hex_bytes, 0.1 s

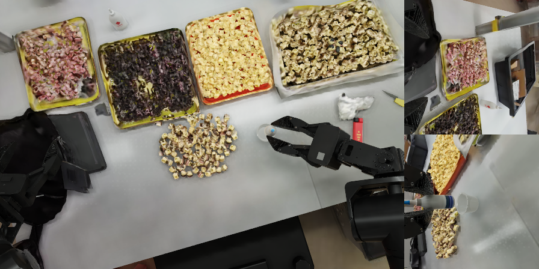R 115 756 72, -69 66 30, -34 6 -94, 24. L -436 732 54, 0 59 81, 100 -1 1, 92. Camera 861, -6 99 9, 100 7 0

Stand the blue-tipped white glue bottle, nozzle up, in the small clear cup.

8077FE80D807801810DF3800800800800800800000
